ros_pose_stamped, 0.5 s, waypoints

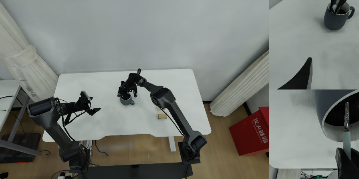R 414 89 109, -5 52 -85, -100 -7 2, 11. L 323 248 165, 43 -63 -64, -82 -58 2, 99. Camera -144 -4 1079, 52 -2 -85, -6 -100 -1
right_pose: {position: {x: 0.4135, y: 0.0888, z: 0.1091}, orientation: {x: -0.704, y: 0.656, z: 0.205, w: 0.180}}
right_gripper: {position: 0.0105}
left_pose: {position: {x: 0.3228, y: 0.2477, z: 0.1648}, orientation: {x: 0.806, y: -0.413, z: 0.372, w: 0.202}}
left_gripper: {position: 0.0990}

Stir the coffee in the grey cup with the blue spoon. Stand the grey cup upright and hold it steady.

right_pose: {position: {x: 0.4130, y: 0.0906, z: 0.1100}, orientation: {x: -0.705, y: 0.655, z: 0.204, w: 0.181}}
right_gripper: {position: 0.0000}
left_pose: {position: {x: 0.3176, y: 0.2581, z: 0.1661}, orientation: {x: 0.817, y: -0.402, z: 0.368, w: 0.190}}
left_gripper: {position: 0.0997}
